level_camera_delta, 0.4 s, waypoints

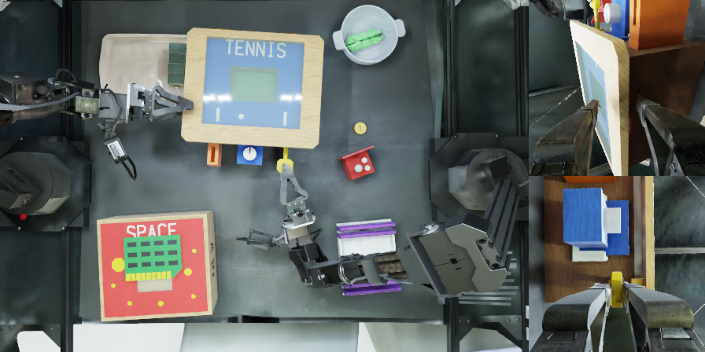R 57 786 33, -28 0 96, 1 -100 0, 9. L -137 743 149, 94 34 -6, -34 94 3, 36. Camera 886, 2 100 3, 100 -2 0

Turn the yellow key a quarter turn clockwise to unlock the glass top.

R500499500499500501519 L500500500500500500487
